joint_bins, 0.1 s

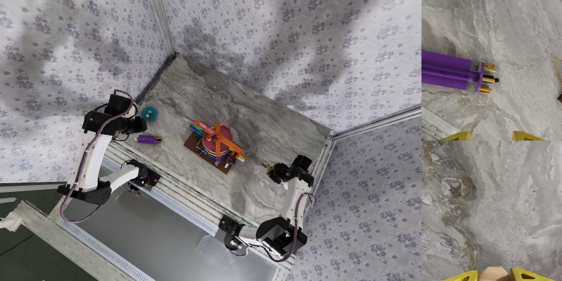R joints -8 108 81 -60 -15 96, 359 -306 68, 7 24 -97, -97 23 -1, 15. L joints 13 68 77 -85 2 -26, 205 352 223, 25 3 -97, 64 -75 14, 20. Camera 168 -44 942, 20 11 -97, 50 -87 0

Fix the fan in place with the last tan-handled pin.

128 128 128 128 128 128 0 132 131 128 128 129 118 53
